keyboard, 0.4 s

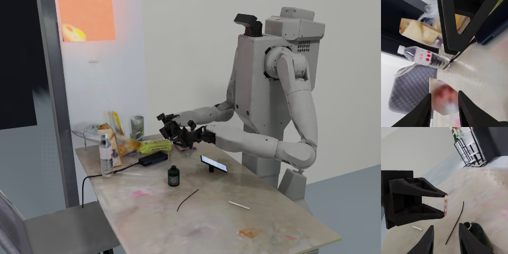R -103 707 1798, 8 3 -100, -85 53 -5, 27. L -87 706 1734, -83 35 44, 51 81 30, 28. Camera 926, 0 34 94, 100 0 0

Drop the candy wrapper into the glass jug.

R> d1 s6 x1 L> w1 x6
